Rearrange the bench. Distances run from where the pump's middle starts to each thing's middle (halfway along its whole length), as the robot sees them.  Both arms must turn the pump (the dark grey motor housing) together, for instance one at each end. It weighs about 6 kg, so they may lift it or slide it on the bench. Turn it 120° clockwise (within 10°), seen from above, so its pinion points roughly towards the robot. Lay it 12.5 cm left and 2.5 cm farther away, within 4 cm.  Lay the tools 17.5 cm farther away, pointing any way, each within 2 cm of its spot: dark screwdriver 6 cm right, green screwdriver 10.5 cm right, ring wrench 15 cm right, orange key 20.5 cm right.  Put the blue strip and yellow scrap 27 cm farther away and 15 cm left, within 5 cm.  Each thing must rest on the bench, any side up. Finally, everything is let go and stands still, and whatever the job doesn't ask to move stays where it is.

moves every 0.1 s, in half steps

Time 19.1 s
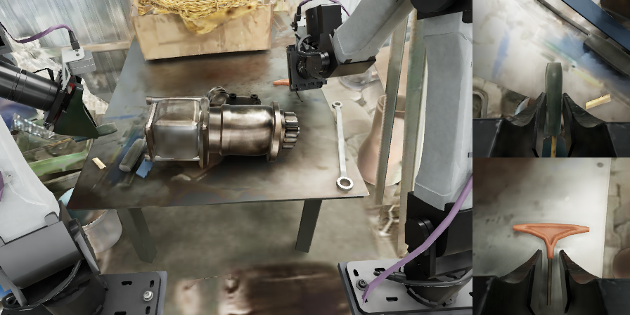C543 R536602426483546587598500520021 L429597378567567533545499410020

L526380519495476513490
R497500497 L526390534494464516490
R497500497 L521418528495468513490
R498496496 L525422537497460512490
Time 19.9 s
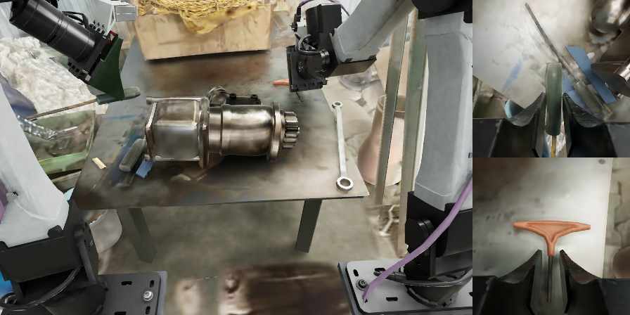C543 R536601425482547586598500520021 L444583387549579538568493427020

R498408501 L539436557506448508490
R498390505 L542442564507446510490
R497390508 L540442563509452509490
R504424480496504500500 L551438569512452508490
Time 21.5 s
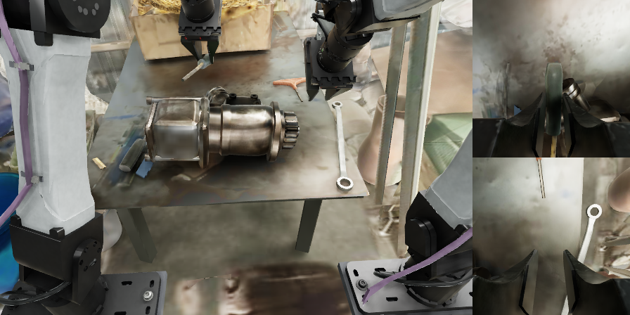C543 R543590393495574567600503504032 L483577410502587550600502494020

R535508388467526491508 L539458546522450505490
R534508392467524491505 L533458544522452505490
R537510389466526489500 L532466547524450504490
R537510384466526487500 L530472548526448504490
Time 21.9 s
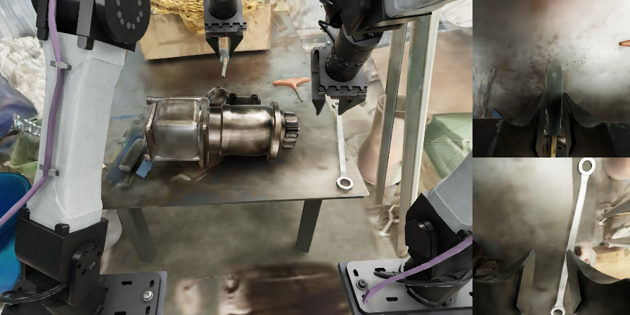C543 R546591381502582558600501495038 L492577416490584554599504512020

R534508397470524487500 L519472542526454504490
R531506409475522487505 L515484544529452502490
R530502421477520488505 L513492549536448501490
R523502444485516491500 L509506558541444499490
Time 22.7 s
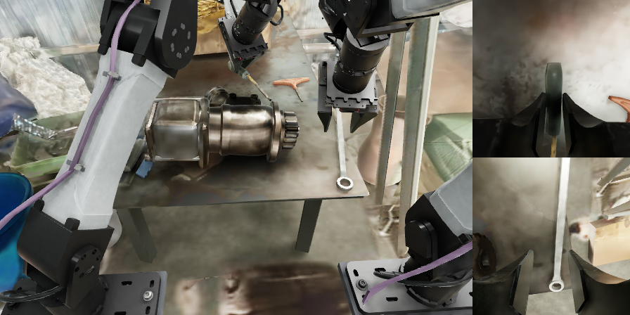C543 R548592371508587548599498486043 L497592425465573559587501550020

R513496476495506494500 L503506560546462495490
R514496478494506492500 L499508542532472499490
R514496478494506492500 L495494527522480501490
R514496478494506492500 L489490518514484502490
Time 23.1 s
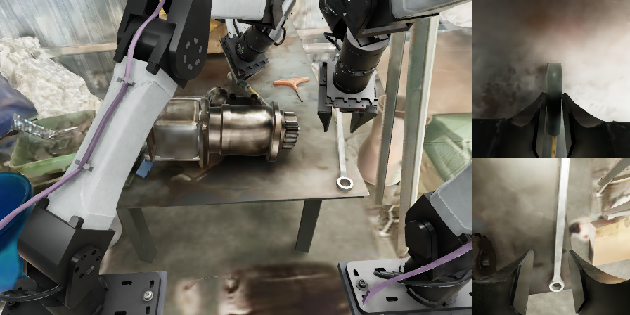C543 R549592371509587548599498486043 L498601428459570559581499558020

R513496476495506494500 L488488517512486503490
R513496476495506494500 L487484515511488504490
R511496480495504494500 L489482514511490504490
R511496482495504494500 L491488513512492503490
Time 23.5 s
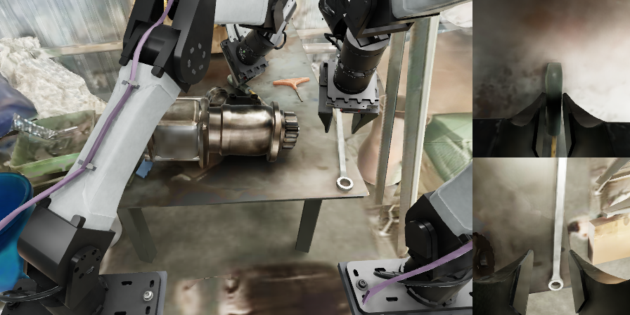C543 R549592370510588547599497485043 L498603429458569558580498560020

R510496482496504495500 L493492514512494501490
R510496482496504495500 L495498513513494501490
R510496484496504495500 L498500514513494501490
R510496484498504495500 L497496508511494500490
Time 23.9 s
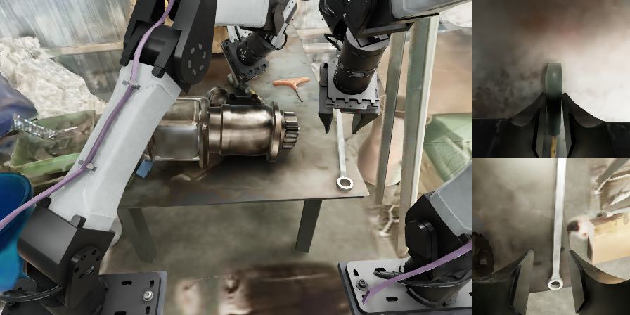C543 R549592370510588547599497485043 L498603430457567560579496561020

R509496485498502495500 L495492504506496499490
R509496485498502495500 L495494504506496499490
R509496485496502495500 L495492504506496499490
R509496485496502495500 L497494503506496499490
R509496485496502495500 L497494503506496499490
R509496485496504495500 L497494503506496499490
R509496485496502495500 L497494503506496499490
R508494488 L497494503506496499490
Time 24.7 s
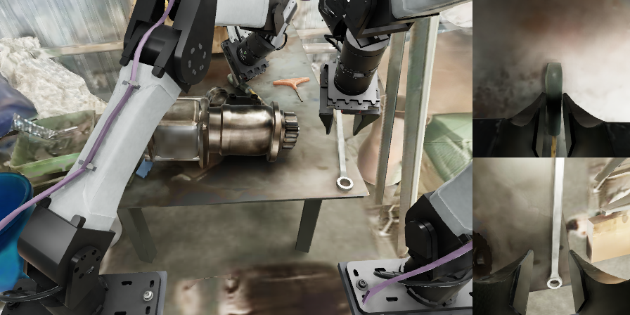C543 R549592369511588546599496485043 L498603430457567560579496561020

R507494490 L497494503506496499490
R507494490 L496494502
R505494491 L496494502
R505494491 L498494501
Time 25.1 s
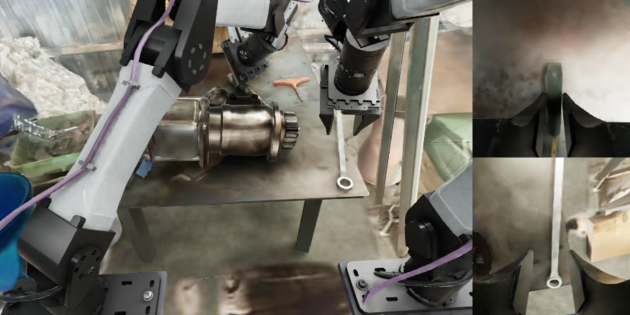C543 R549592369511588546599496485043 L498603430456566561579496561020

R505494491 L497494499
R506494493 L498494501
R506494493 L498494501
R506494493 L498494501
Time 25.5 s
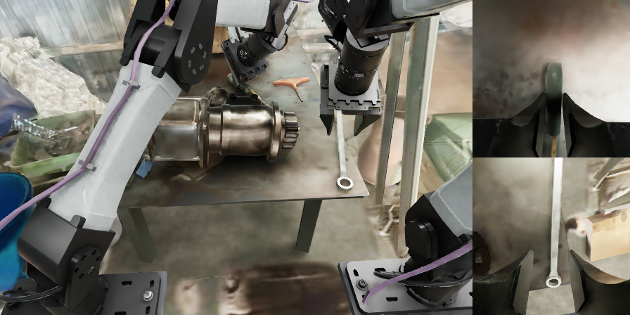C543 R550592369511588545599495485043 L498603430456566561579496561020

R504494494 L498494501
R505494496 L497494499
R505494496 L498494501
R503494497 L497494499
R503494497 L497494499
R503494497 L497494499
R503494497 L497494499
R503494497 L497494499
R503494497 L497494499
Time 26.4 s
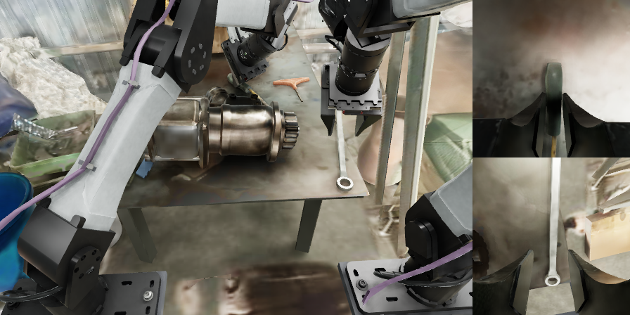C543 R550592368512588545599495484043 L498603430456566561579496561020

R502496499 L497494499
L497494499
L497494499
L497494499
R502518504 L497498499
R503538507 L498502501
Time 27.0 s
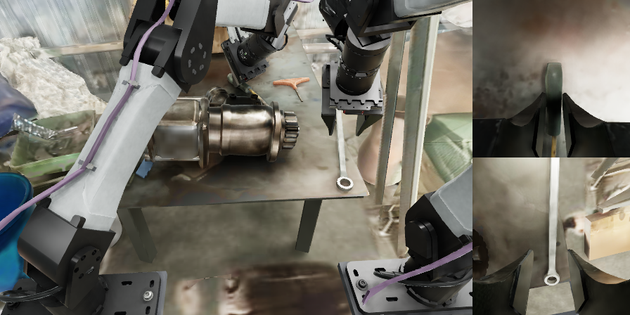C543 R550592368512588545599495484043 L498603430456566561579496561020

R505550511 L498500501502498499514
R506560517 L498500501502498499513
R504556523 L497500499502498499511
R502552523 L500492504
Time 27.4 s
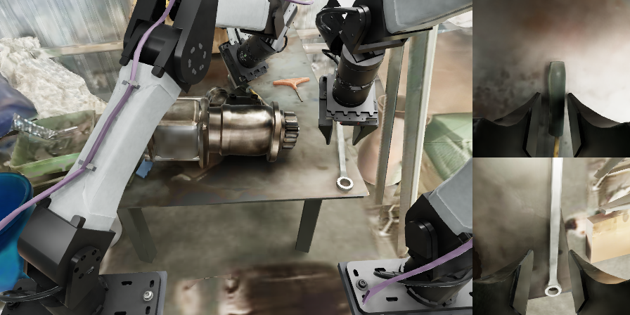C543 R550598369512589545599494484043 L497604430456566561579496562032

R505536520 L502488504
R505524515 L501484502
R507518510 L497454499
R507518506 L494424496
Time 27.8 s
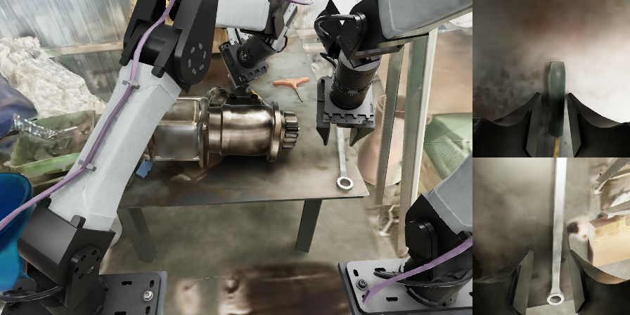C543 R550600370512588546599495484043 L497604429455566560579496562032

R509518505 L494422496
R508518503 L500394504513502494500
R508518503 L505368515525504488500
R508518503 L506360517527504488500
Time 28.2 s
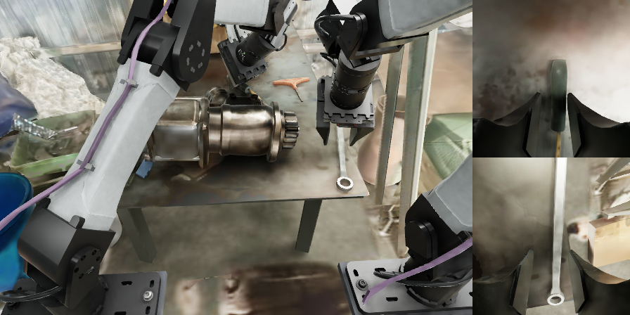C543 R550600370512588546599495484043 L497601428455567560579497562032

R508518503 L487366510516514491500
R508518503 L468386501499522494500
R505518502 L445410485482532499500
R502512499 L431422479476538500500
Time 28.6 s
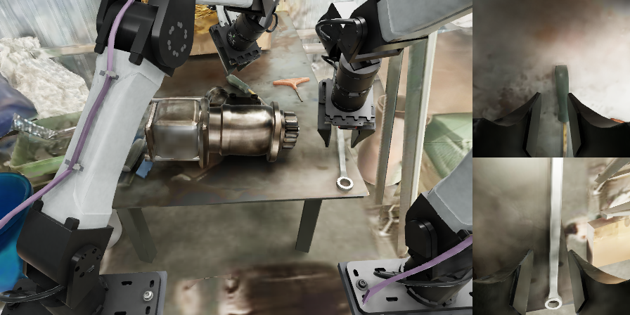C543 R551602371513588545598494484043 L492594427462570560583497555032

R498506501 L428430462470544502500
L430434448470548501500
L435436444473552499500
L436440441476552496500
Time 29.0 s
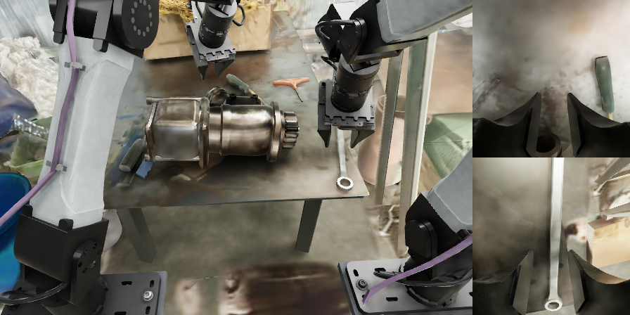C543 R551602371513588546599494484043 L481593422471580552591506542032

L458442460487542495500
R499502498 L460446461493540494500
L461452454493542494500
L457454449493542494500
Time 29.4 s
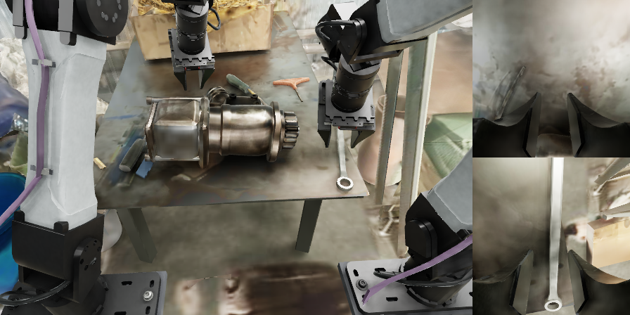C543 R551602371513588546599494484043 L471595411481589543597509523032

L450448457499542492500
L449448460500542491500
L454452457500542491500
L461456458500544491500
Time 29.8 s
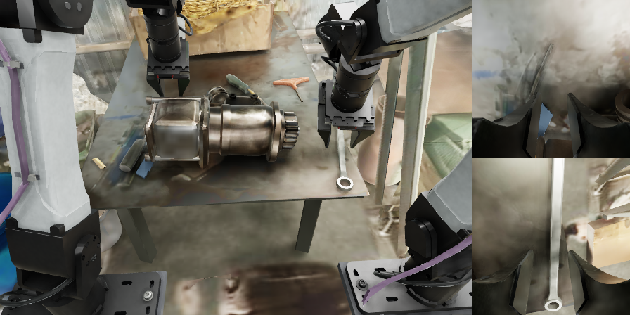C543 R551602371512588546599494484043 L461596401490593536599508508032

L468458459502542490500
L473460464503540492500
L479458472506534493500
L490454487508528494500
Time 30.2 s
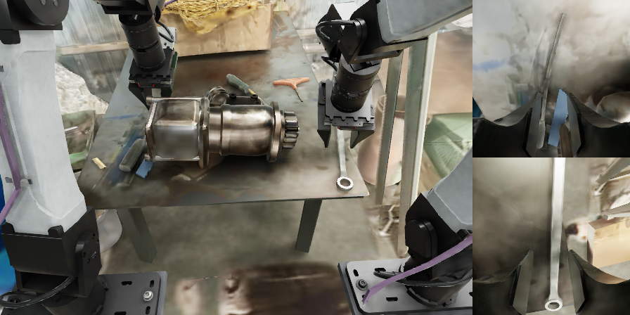C543 R551602371512588546599495484043 L456598394497595531600505494032

L492456488508524494500
L494458487506520495500
L493460484506518495500
L491460484505516496500
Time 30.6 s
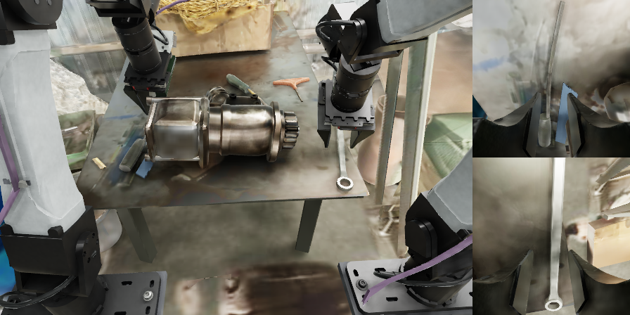C543 R551602371512588546599495484043 L455599392501596529599503487032

L493458484505516496500
L493458485505514496500
L497458493507512497500
L498458501510510498500
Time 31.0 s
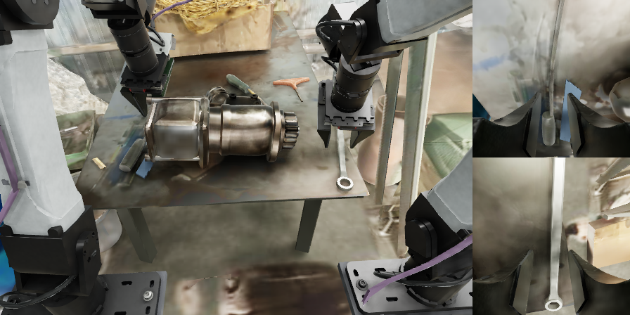C543 R551602371512588546599495484043 L454599391503596528599502483032

L500456504510508498500
L502456504510508498500
L501456502510506498500
L501456502510506498500
L501456502510506498500
L501456502510506498500
L501456502510506498500
L501456502510506498500
L501456502510506498500
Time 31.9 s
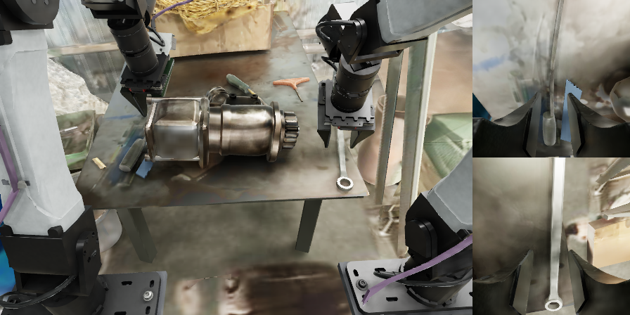C543 R551602371512588546599495484043 L454599391503596528598502483032

L500456500510506498500
L501460502510506498500
L500472500505504498500
L499486498
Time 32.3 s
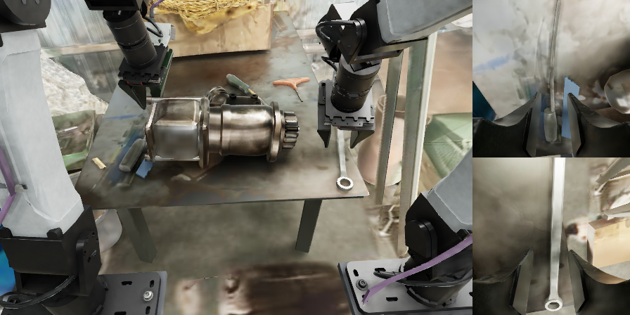C543 R551602371512588546599495484043 L454595392504595532598503481032

L499490498
L500490500
L498490501
L498490501
L499490503
L499490503
L499490503
L499490503
L499490503
L499490503
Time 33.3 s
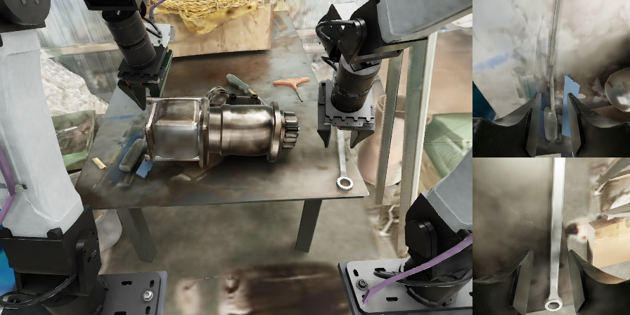C543 R551602371512588546599495484043 L454595391504595531598502480032

R499506498 L501510506
R501512497 L501530508
R501516497 L501544508
R499516503 L501554513
R496508511505498502460 L503554521
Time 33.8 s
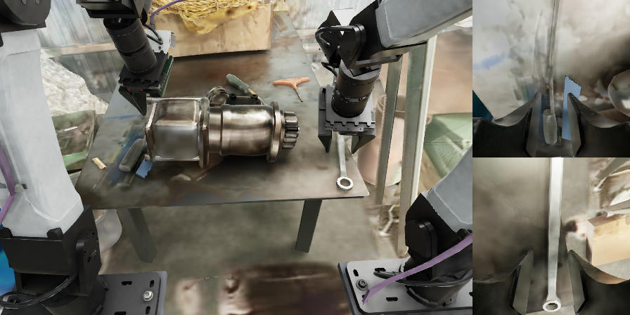C543 R551604369512589544599494485034 L454598391504595531598502480032

R496506511505500502460 L504556524
R499506507504500500475 L502544519
R498504505504500500486 L502532514
R498500505504500500486 L503522512
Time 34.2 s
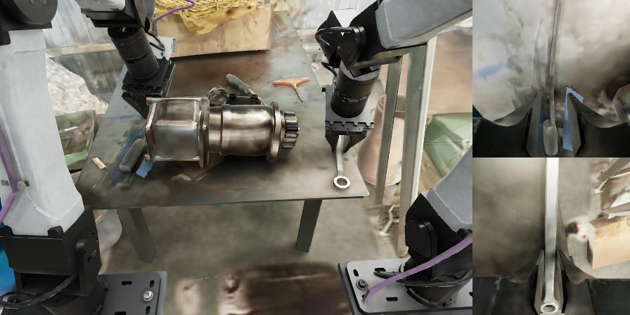C543 R551604370512589545599494485016 L454601392504595532598502480032

R499494507504500500486 L502522510
R500466504 L501522508
R501436502502500499490 L501522508
R489414514498492501490 L503522507
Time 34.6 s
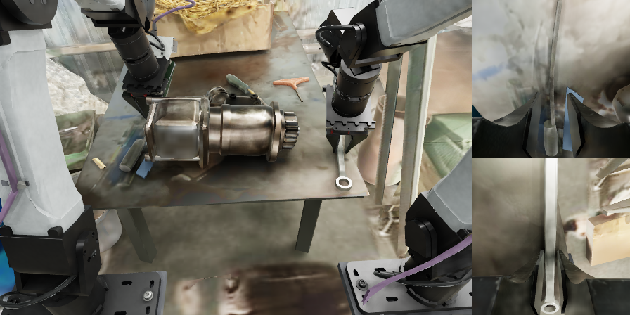C543 R551602368513590542599493485016 L454601392504595532598502480032

R477394532496484502490 L503522507
R461408564504474505490 L503522507
R454440573504466505490 L503522507
R453474570501464502490 L503522507
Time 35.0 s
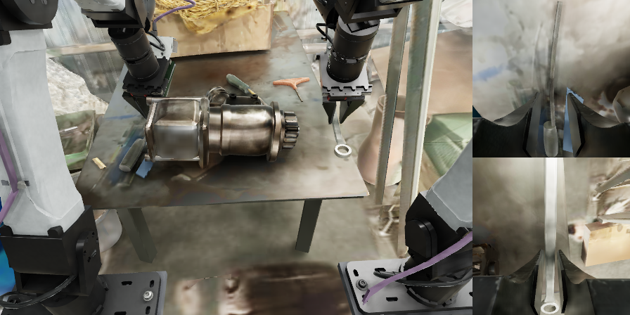C543 R547592377507590543600494495016 L454602393504595532598502480032

R450488569496456502490 L502520505
R445480578496450502490 L501516502
R437474588502446504490 L503508501
R433472590504444505490
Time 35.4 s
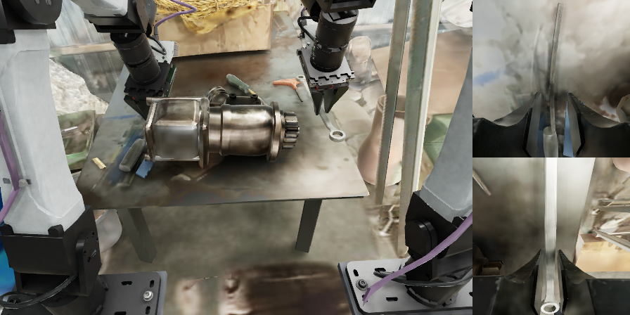C543 R543593387501592539599494512016 L454604393504595532598502480032

R444476565504456505490
R443476563504456505490
R441476568505454506490
R446476564507460506490
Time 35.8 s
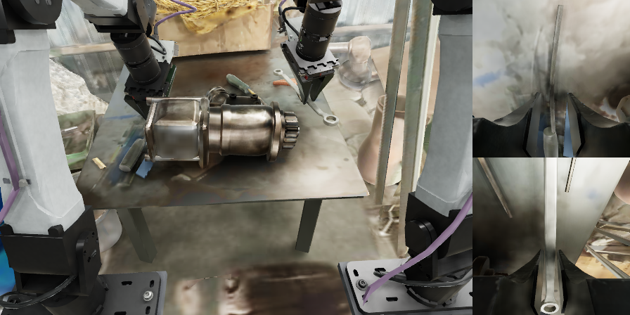C543 R536593398492592537594495534016 L454604393505595532598502480032

R442476570510456507490
R437476570510454507490
R441476564510460507490
R438486567510458508490
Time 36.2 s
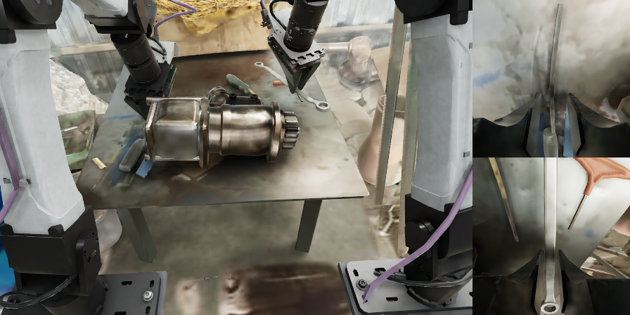C543 R531593408484592537587495550016 L454604393505595532598502480032

R440494562510458507490
R444494561510462507490
R454508545511472506490
R464512527511482506490
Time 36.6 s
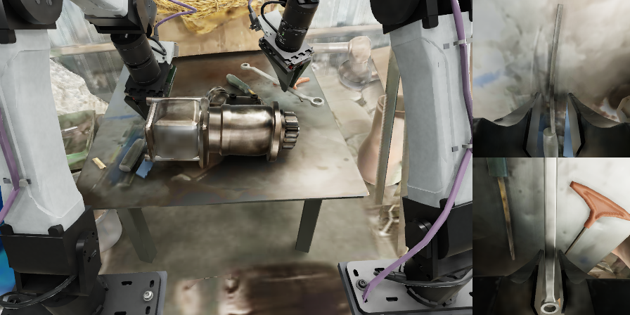C543 R527596415479591535579495561016 L454604393505595532598502480032

R467514524514488507490
R468520526515492509490
R470520525512494508490
R470512525512494508490
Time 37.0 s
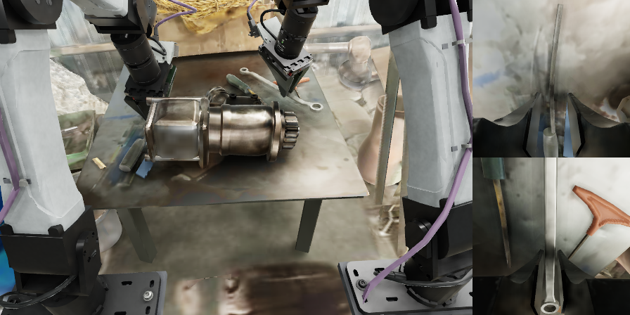C543 R527600415478591536578494562016 L454604393505595532598502480032

R471508522512494508490
R473508517511494506490
R472508515510494507490
R473504517510494507490
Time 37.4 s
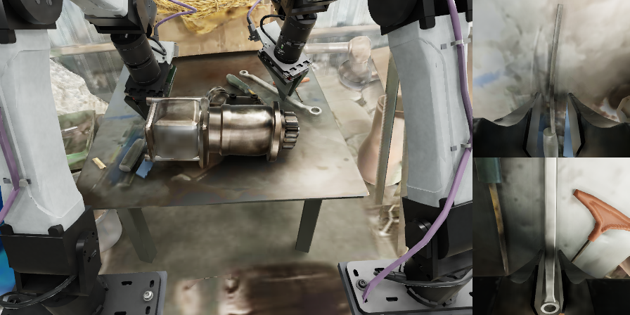C543 R527602416478590537578494562016 L454604393505595532598502480032

R474498514510494507490
R475492512507494506490
R475492512507494506490
R474490510507494506490
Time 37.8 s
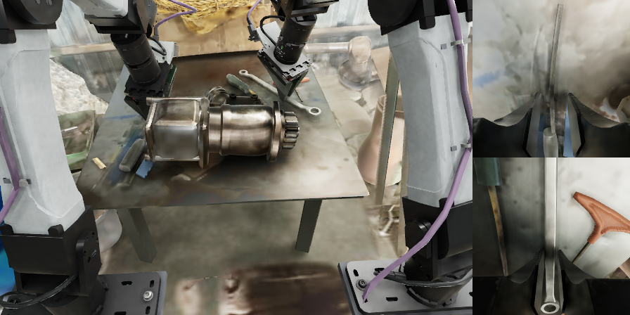C543 R527603416478590538578493562016 L454604393505595532598502480032

R474490510507494506490
R475490509507496506490
R475490509507496506490
R474490510507494506490
R475490509507494506490
R475490509507494506490
R475490509507494506490
R475490509507496506490
R475490509507496506490
R475490509504496505490
R477490508504496505490
R478490510504496505490
R480490509504496505490
R480490509504496505490
R480490509506496504490
R480490509506496504490
R480490509506496504490
R480490509506496504490
R480490509506496504490
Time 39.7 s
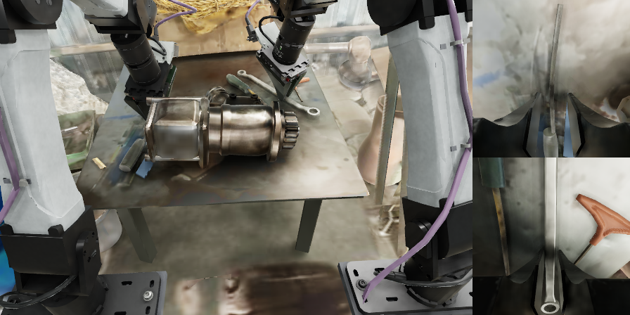C543 R526603416477590538577493563016 L454604393505595532598502480032

R483490510504496505490
R487490510504498505490
R493492510
R496490511
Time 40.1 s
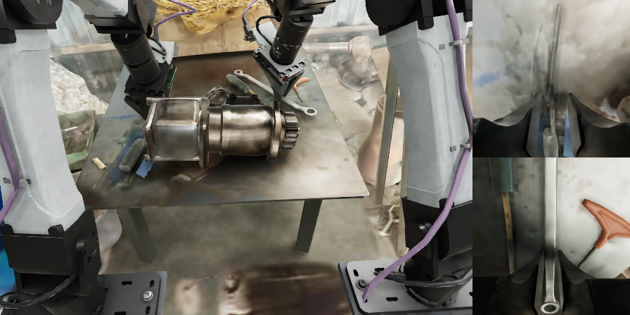C543 R524603416475589538577494564016 L454604393505595532598502480032

R496492511
R496492511
R496492511
R496492511
R496492511
R498492510
R498492510
R498492510
R499496507 L500504500
R500500504 L499508498
R500498504503500501514 L499512498
R501498502503500501513 L499516498
R500498500501500502511 L500512500500498500468
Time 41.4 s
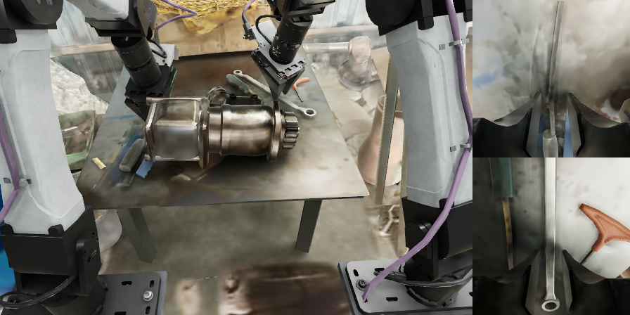C543 R524603417475588540577493564027 L454606393505595532598502480024

L501508502502498499468
R504502494 L497508499501498502484
R504502494 L497508499501498502495
R504502494 L497508499501498502495
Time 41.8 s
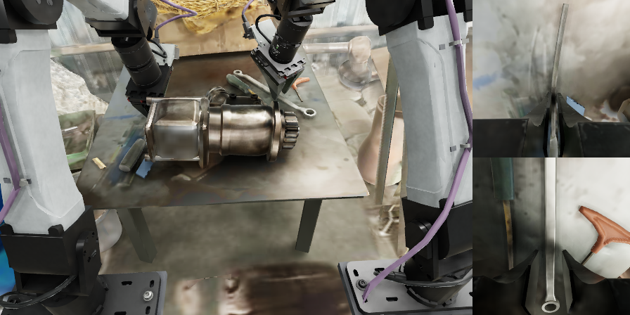C543 R523602418474588540576493564027 L454606393505595532598501480006

R506502493 L496508500501498502495
R506498493 L496508500
R505494491 L496508500
R503464488 L497502499
R503434483 L497498499
R504434485
R501400488 L497468497
R501374487502502499500 L498436495499500503495
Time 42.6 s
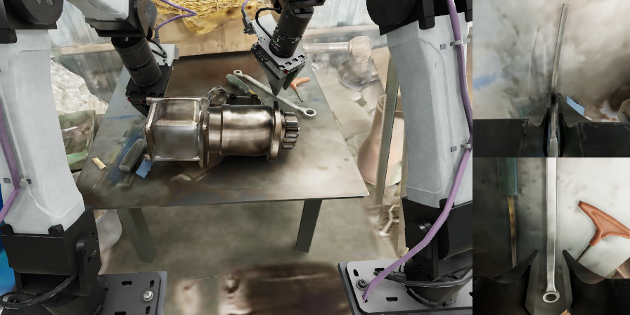C543 R523598417474589539576494564027 L454606393505595532598501480006

R504390480503492503500 L496408495
R509416472507482506500 L491380500
R515452460505476506500 L489370500
R522476446502466505493 L485366500500500500495
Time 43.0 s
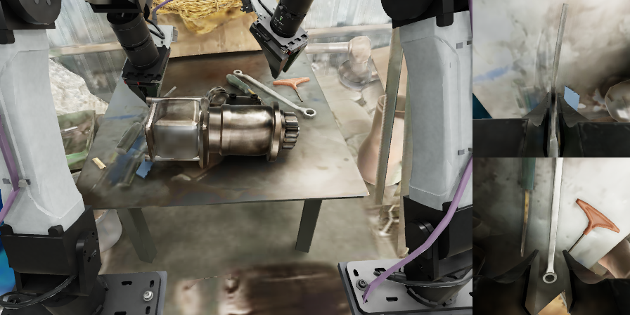C543 R522587414468586539570494571026 L454595395505595532598501480006

R522482442503458507492 L479368498494500501495
R521476460506466508495 L480398494494500501495
R520466467510468508495 L484410490491498500495
R516464468513468509500 L490424483487498499495
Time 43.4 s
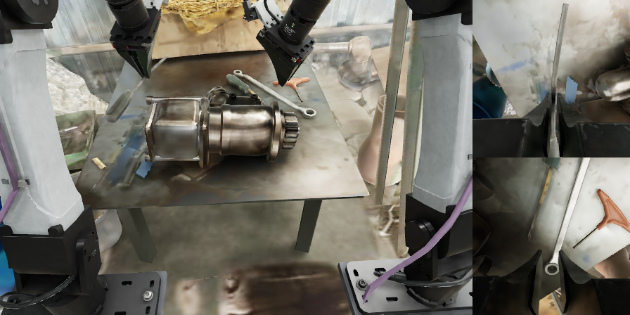C543 R524587406460586532557496582018 L452579399505594534598501482006

R517470459511466510500 L492418488487496499495
R520472452509464511495 L512420501495486498495
R523474448510462513495 L531428506496476495495
R520476452509466511500 L538446501493474494495
